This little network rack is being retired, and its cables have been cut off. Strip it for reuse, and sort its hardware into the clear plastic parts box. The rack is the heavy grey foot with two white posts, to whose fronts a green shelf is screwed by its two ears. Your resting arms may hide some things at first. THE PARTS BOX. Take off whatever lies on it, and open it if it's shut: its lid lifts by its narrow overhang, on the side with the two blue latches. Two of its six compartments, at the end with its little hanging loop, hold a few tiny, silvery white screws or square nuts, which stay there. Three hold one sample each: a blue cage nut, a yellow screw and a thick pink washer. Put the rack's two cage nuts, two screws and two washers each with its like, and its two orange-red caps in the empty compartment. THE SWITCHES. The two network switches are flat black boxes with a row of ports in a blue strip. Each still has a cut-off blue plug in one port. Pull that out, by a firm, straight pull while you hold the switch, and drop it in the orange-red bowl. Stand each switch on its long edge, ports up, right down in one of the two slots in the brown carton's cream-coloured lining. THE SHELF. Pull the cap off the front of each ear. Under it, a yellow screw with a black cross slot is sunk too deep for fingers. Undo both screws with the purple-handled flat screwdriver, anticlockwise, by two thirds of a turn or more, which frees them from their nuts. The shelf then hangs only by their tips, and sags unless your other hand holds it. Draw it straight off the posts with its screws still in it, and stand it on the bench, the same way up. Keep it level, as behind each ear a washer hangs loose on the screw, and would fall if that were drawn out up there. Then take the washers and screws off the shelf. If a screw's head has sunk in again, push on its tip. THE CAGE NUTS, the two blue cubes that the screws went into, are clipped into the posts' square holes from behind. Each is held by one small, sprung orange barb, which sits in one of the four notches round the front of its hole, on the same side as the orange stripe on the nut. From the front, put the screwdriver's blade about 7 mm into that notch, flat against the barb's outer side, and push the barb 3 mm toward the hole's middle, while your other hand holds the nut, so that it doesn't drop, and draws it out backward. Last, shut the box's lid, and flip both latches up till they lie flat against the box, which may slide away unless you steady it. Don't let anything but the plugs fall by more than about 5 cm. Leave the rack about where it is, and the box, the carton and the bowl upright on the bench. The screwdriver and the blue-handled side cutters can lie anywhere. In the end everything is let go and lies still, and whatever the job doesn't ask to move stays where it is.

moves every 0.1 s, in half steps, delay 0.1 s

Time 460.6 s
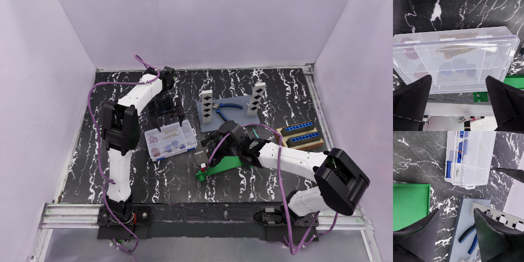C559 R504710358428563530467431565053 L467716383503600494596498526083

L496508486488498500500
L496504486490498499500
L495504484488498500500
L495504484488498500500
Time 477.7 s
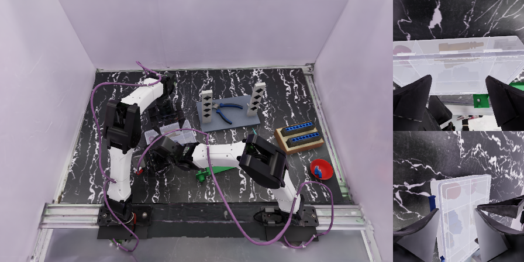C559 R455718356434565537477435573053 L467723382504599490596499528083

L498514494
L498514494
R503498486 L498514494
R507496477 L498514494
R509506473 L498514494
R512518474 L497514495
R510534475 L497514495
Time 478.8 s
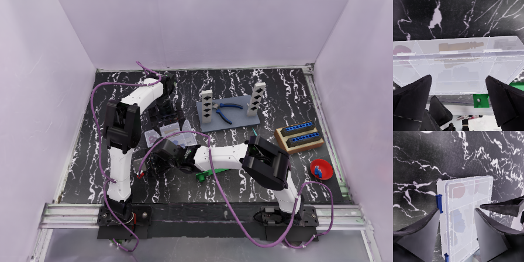C559 R455718353433565536476435572053 L467723382504599490596499528083

R502546496 L498514494
R503550498 L498514494
R505552497498504494500 L497514495
R507554496498504494500 L498514494
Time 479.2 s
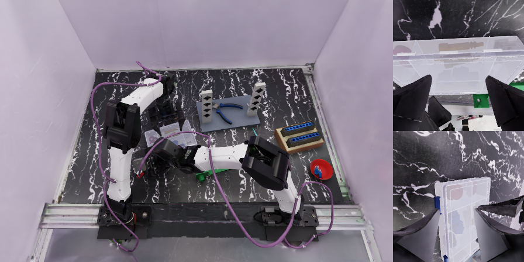C559 R455717353432563536477434571053 L467723382504599490596499528083

R510556496497504492500 L497514495
R510556496497504492500 L498514494
R510556496497504492500 L498514494
R510556496497504492500 L498514494
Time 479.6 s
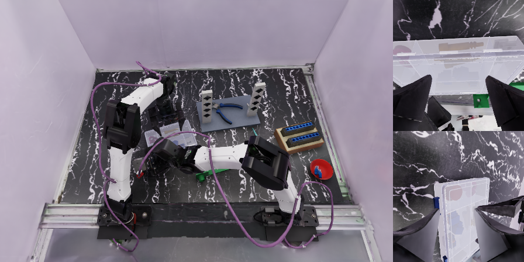C559 R454717353431563537477434571053 L467723382504599490596499528083

R510552496497504492500 L497514495
R507534496497504495500 L498514494
R508524497497504495500 L498514494
R503506498 L498514494
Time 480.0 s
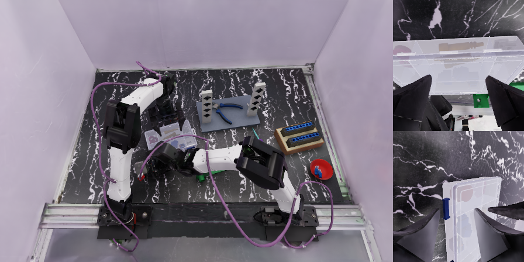C559 R456724353434565537476435572053 L467723382504599490596499528083

R500496500 L498514494
R499496498 L498514494
R499494498 L498514494
R499496498 L498514494
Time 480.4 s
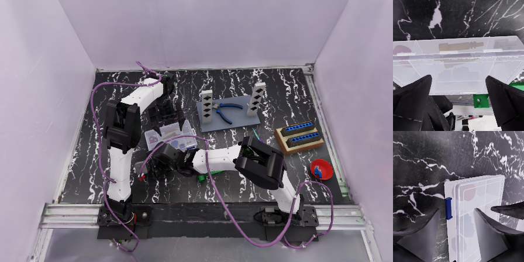C559 R456725353435566537477435573053 L467723382504599490596499528083

R499496498 L498514494
R499496498 L498514494
R500496500 L498514494
R500496500 L498514494
R500496500 L498514494
R500496500 L498514494
R497494507 L498514494
R496494512 L498514494
R494492513 L498514494
R492492517 L498514494
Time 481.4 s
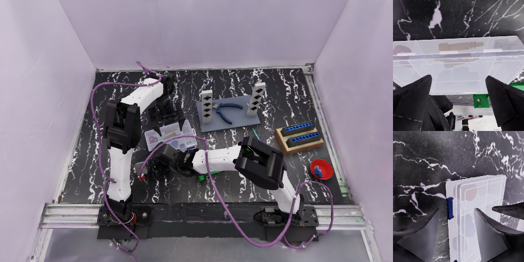C559 R456725352435566537476436573053 L467723382504599490596499528083

R491492523 L497514495
R493496519 L498514494
R494500516 L498514494
R498506515 L498514494
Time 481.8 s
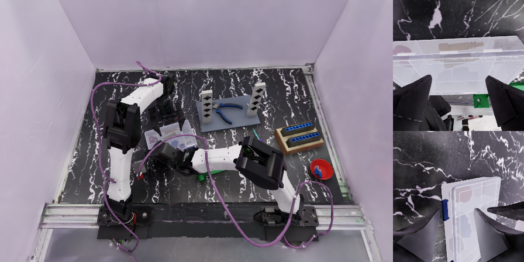C559 R455723353434565537477435573053 L467723382504599490596499528083

R500508514 L497514495
R500508514 L498514494
R500508514 L498514494
R500508514 L498514494
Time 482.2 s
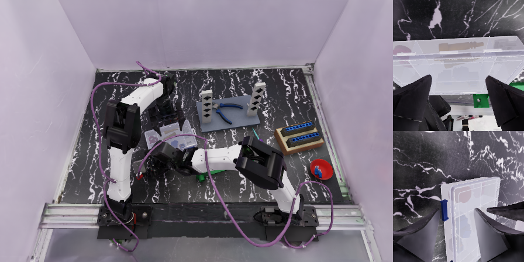C559 R454723353434565537477435573053 L467723382504599490596499528083

R502506511 L498514494
R500502504 L498514494
L497514495
R498498497 L498514494
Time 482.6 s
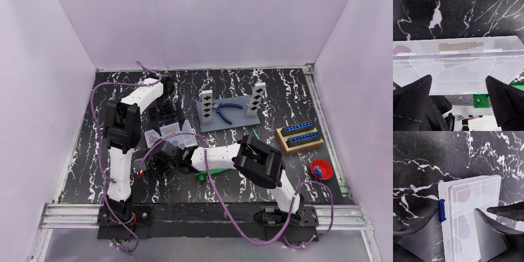C559 R455724355435566538477435573053 L467723382504599490596499528083

R498498497 L498514494
L498514494
L498514494
R499492498 L498514494
R499488498 L498514494
R499484498 L498514494
R497478499 L498514494
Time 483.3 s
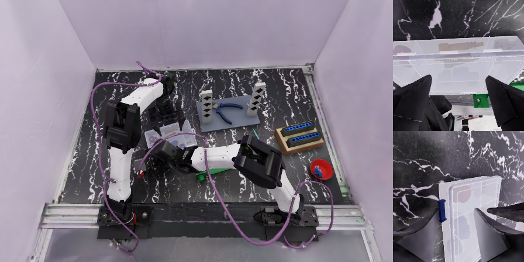C559 R455724355435566537476436573053 L467723382504599490596499528083

R499474498 L497514495
R497470499 L498514494
R498466501 L498514494
R498462501 L498514494
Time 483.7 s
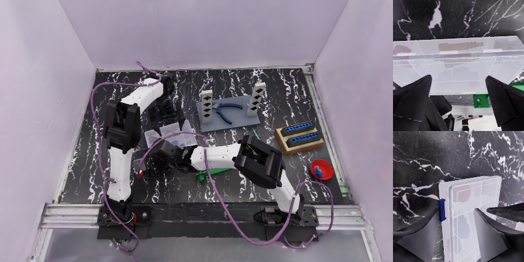C559 R455723355436567537475436573053 L467723382504599490596499528083

R497462502 L498514494
R497464502503500505500 L498514494
R497464502504500507500 L498514494
R497464502504500507500 L498514494
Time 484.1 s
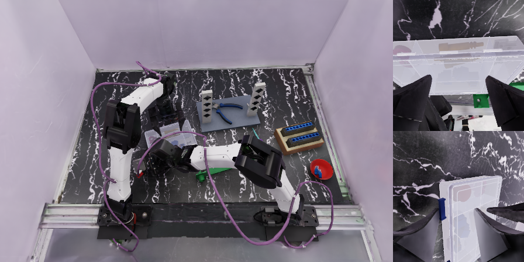C559 R455723355436568536474437573053 L467723382504599490596499528083

R497464502503500508500 L498514494
R497464502503500508500 L498514494
R497464502504500507500 L498514494
R497466502504500507500 L498514494
R496470505504502507500 L498514494
R493476504504502507500 L498514494
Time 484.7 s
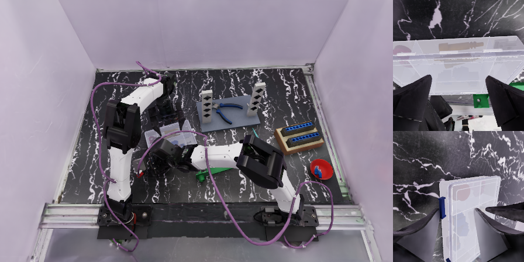C559 R455722354436568535474437573053 L467723382504599490596499528083

R494484506503502505500 L498514494
R494492506 L498514494
R498502504 L498514494
R501512502 L498514494
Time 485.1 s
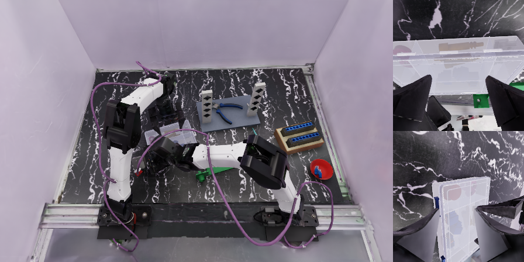C559 R454717355433565537477435572053 L467723382504599490596499528083

R503518498 L498514494
R503518498 L498514494
R503518498 L498514494
R503518498 L498514494
R503518498 L498514494
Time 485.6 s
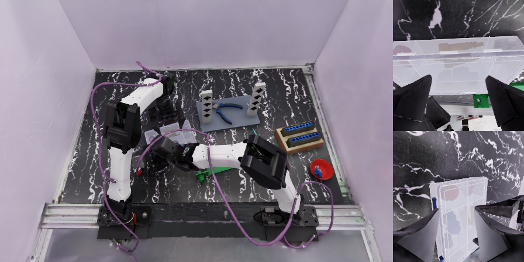C559 R454716355433564537477434572053 L467723382504599490596499528083

R505520497 L498514494
R505520497 L498514494
R505508497496498498500 L498514494
R506494498496496500500 L498514494
R509482499496490509500 L498514494
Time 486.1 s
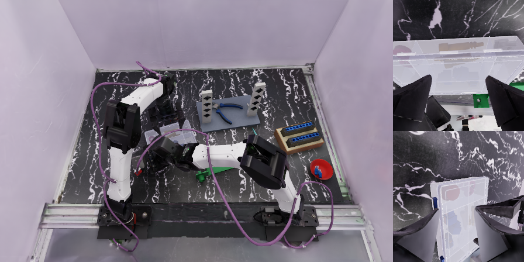C559 R454717355433565537477435572053 L467723382504599490596499528083

R510474501498484515500 L498514494
R520478487488482519491 L498514494
R524476471482482521491 L498514494
R519480462471484514482 L498514494
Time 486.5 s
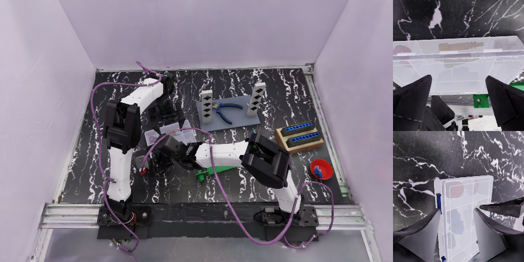C559 R457719355431565532475437573049 L467723382504599490596499528083

R508482457463488509488 L498514494
R501488461453492504480 L498514494
R505496464448496497487 L498514494
R505498466444498493479 L498514494
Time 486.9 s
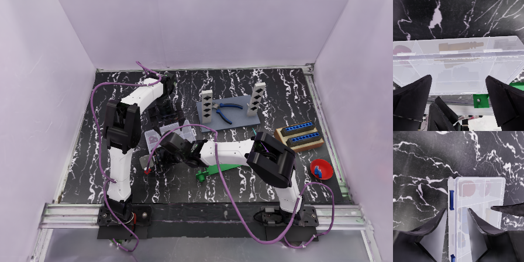C559 R458719351429567519472447580027 L467723382504599490596499528083

R509514466440500488487 L498514494
R515538460439498482481 L498514494
R520552457438498477489 L498514494
R522546460451498482495 L498514494
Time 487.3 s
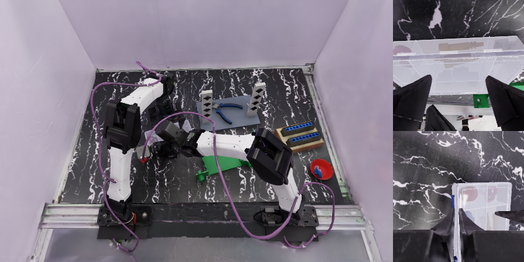C559 R457717349430571504471466589003 L467723382504599490596499528083

R516536466464498487500 L498514494
R512526474477500493500 L498514494
R504522481483500496500 L498514494
R500520486487500499500 L498514494
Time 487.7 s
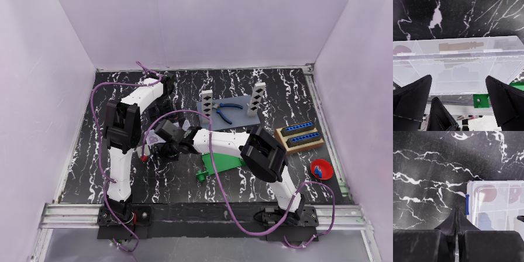C559 R458722346435576495469480593000 L467723382504599490596499528083

R497520488488500500500 L498514494
R495518489488500500500 L498514494
R495514489489500502500 L498514494
R494508490490498504500 L498514494
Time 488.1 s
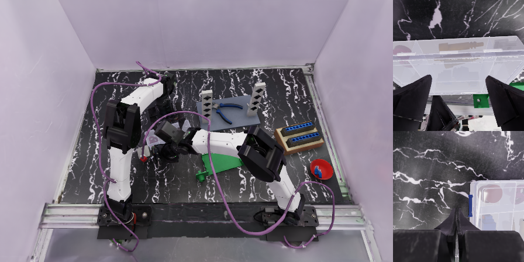C559 R459725346436577494469482593000 L467723382504599490596499528083

R495502492490498504500 L498514494
R495500492492498505500 L498514494
R495500492493500504500 L498514494
R495500492493500504500 L498514494
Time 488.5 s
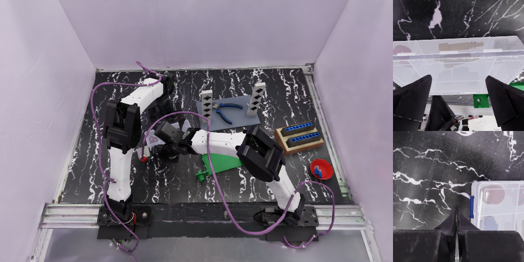C559 R459725346436577493469483593000 L467723382504599490596499528083

R497502495494500502500 L498514494
R500504496 L498514494
R502504496 L498514494
L498514494
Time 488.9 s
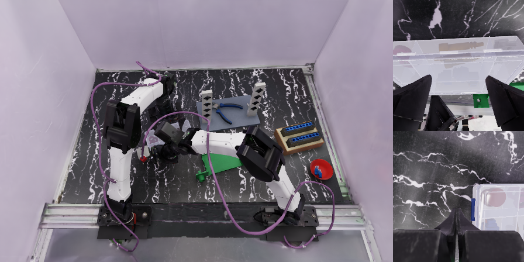C559 R458725345435576491469485594000 L467723382504599490596499528083

L498514494
L498514494
L498514494
L498514494
L498514494
L498514494
R494496502 L498514494
R489494502 L498514494
R484492505 L498514494
R484494505 L498514494
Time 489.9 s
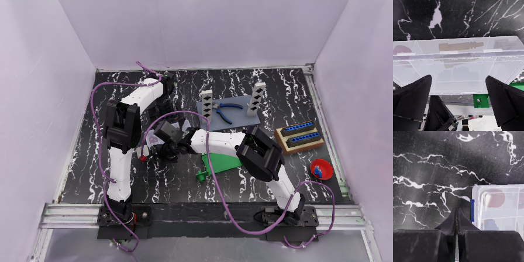C559 R457725345435575491469485594000 L467723382504599490596499528083

R490500506 L498514494
R495504508 L498514494
R498506508 L498514494
R499506510 L498514494
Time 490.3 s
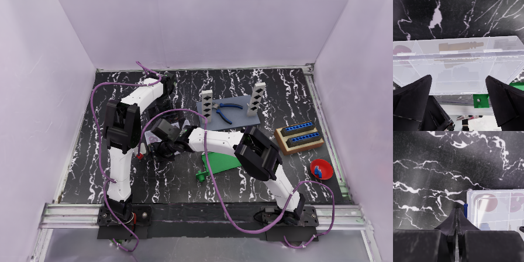C559 R455724347434575491469485594000 L467723382504599490596499528083

R499506513 L498514494
R499504513 L498514494
R498504511 L498514494
R497504514 L498514494
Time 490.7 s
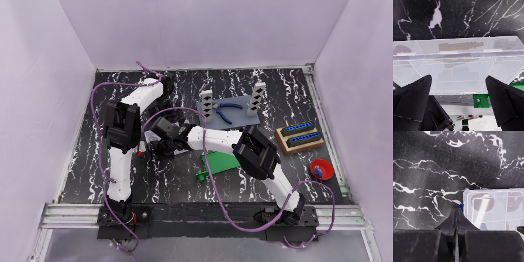C559 R454724348435575491470486594000 L467723382504599490596499528083

R497502518 L498514494
R495502522 L498514494
R495500522 L498514494
R497502521507500503500 L498514494
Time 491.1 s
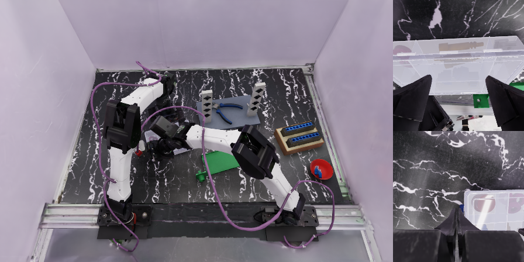C559 R454724348436576488469489594000 L467723382504599490596499528083

R497502521507500503500 L498514494
R497500518508500502500 L498514494
R497502518508500502500 L500514496
R496502517508500502500 L498514494
R496502517508500502500 L498514494
R496502517508500502500 L498514494
R496502517508500502500 L498514494
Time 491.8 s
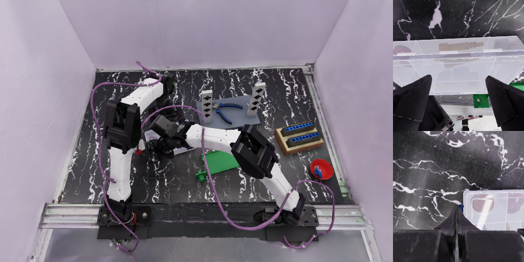C559 R454724349436576488469489594000 L467723382504599490596499528083

R498500515507500503500 L498514494
R497500514506500501500 L498514494
R497500514 L498514494
R497500514 L498514494
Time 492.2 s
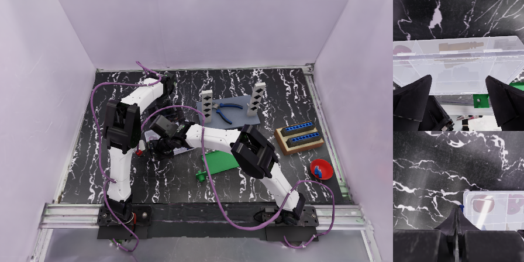C559 R454724349436576487468488594000 L467723382504599490596499528083

R497498514 L498514494
R497496514504504502500 L498514494
R497496514504504502500 L498514494
R497496514504504502500 L498514494
R497496514 L498514494
R497496514 L498514494
R497496514 L498514494
R496496517 L498514494
R496496519 L498514494
R493494523 L498514494
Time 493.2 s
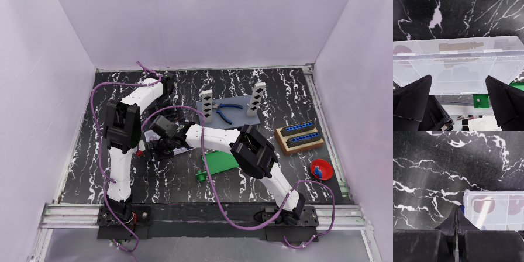C559 R454725349436576487467488594000 L466723382504599490596499528083

R494494525 L498514494
R498494523 L500516493
R502494518 L502514492
R503494517 L501514490
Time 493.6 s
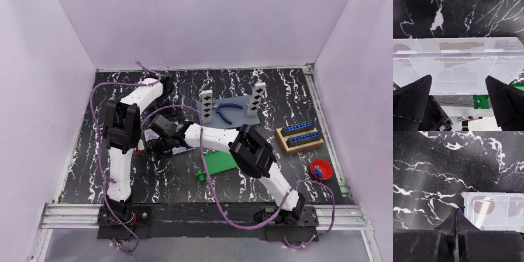C559 R452725350435575487467487594000 L466723383503600491596499529083

R503494517 L501514490
R503494517 L501514490
R504494514 L502514489
R504494514 L502514489
R505494516 L502514489
R505494516 L502514489
R505494516 L502514489
R504494514 L502514489
R504494514 L502514489
R505494516 L502514489
R511496502 L502514489
R519496488 L502514489
R526498474 L502514489
R534496464 L502514489
R557486471 L502514489
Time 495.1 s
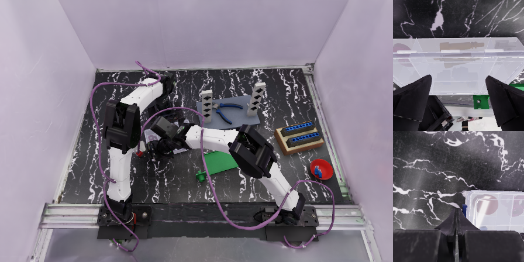C559 R454728350435576490468485594000 L466723383503600491596499529083

R574472472 L502514489
R573464470492496503500 L502514489
R579464471489494502500 L502514489494502499500
R580468469487490501500 L502514489494502499500
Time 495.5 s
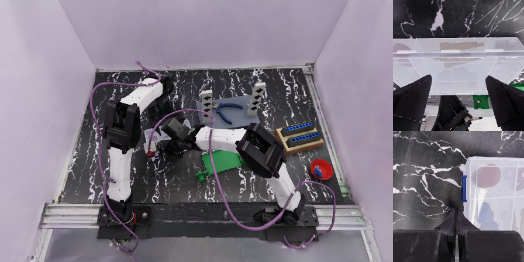C559 R464729354436576498473480594000 L466723383503600491596499529083

R579478464486488500500 L502514489494502499500
R579480464484488501500 L502514489494502499500
R569480459484488501500 L502514489494502499500
R560482457484488501500 L502516489494502499500
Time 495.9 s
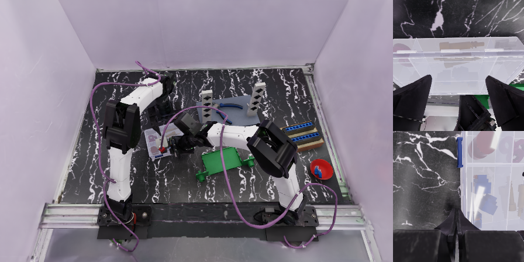C559 R475728358435576499474479594000 L466723383503600491596499529083

R548482453482488502500 L502514489494502499500
R542488447482490497500 L502516489496502500500
R543494449481492496500 L502514489496502500500
R546498450481494493500 L501516490496502500500
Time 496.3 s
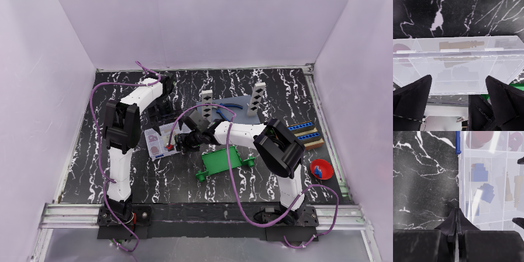C559 R478726359432574498472477593000 L466723383504600491596499529083

R549500450480494491500 L502516489494502502500
R553502452479496490500 L501516490494502502500
R550504452478496488500 L501516490494502502500
R553506452478498488500 L501516490494502502500
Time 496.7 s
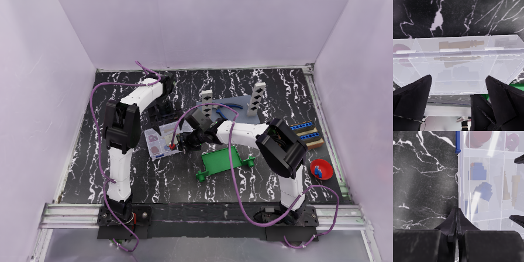C559 R479725360431572497470476592000 L466723383504600492596499529083

R557508455479498485500 L501516490494504502500
R556510453479500485500 L501516490494504502500
R553512450479500485500 L501516490496504500500
R550512447478500483500 L501516490496502500500
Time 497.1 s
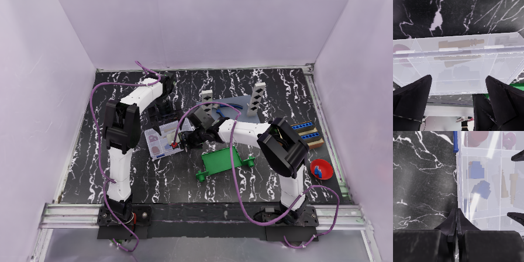C559 R480724361430571496470475592000 L466723383504600492596498529083

R548514446478500483500 L500516488494504502500
R546514445478500483500 L500516488494504502500
R546514445478500483500 L500516488494504502500
R546516445477500482500 L500516488494504502500
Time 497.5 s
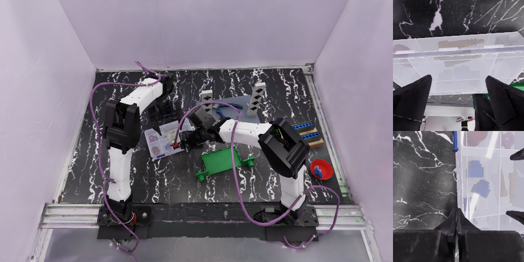C559 R481723361430571497470474592000 L466723383504600492596498529083

R538520448475500483500 L500516488494504502500
R531526452478498483500 L500516488494504502500
R514518455482496490500 L500516488494504502500
R497504466487496499500 L500516488494504502500
